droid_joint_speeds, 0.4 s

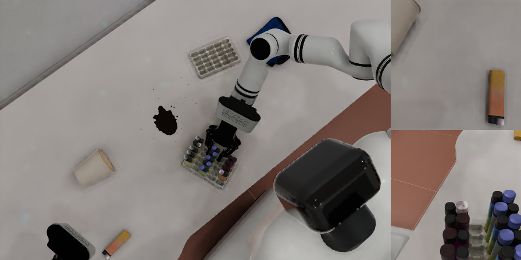R joints 38 107 -125 -46 95 64 -102, 261 -35 20, -16 63 -76, 97 25 0, 26. L joints -29 -61 150 64 60 51 -86, 276 358 71, 2 -29 -96, -99 -13 2, 36. Camera 117 178 1203, 18 -18 -97, -70 -71 0

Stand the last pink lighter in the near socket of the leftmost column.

[0.00, 0.00, 0.00, 0.00, 0.00, 0.00, 0.00, 0.57, -0.02, -0.06, 0.01, -0.06, 0.09, 0.00, 0.19, 0.41]
